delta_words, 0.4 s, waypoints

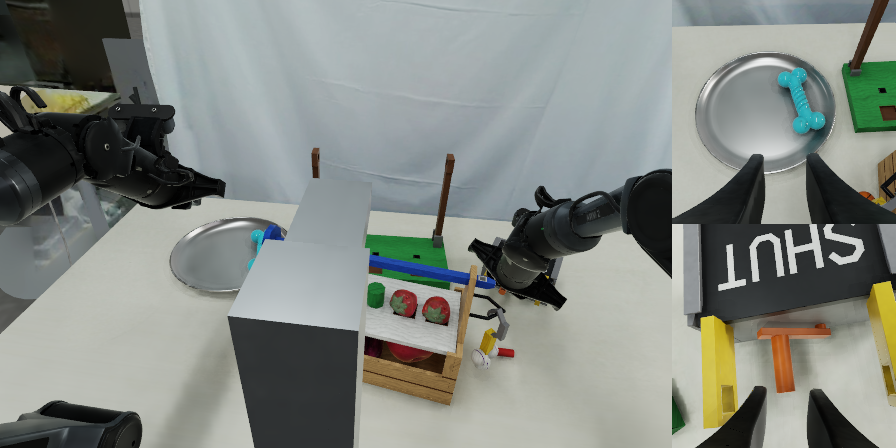R 305 501 556, 21 82 53, 72 24 -65, 20. L -214 299 519, 11 67 74, 99 0 -15, 21. Camera 566, 0 56 83, 100 0 0

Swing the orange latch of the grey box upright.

R right 7 down 29 away 20 tipaway 1 tipleft 1 close 1 L open 1
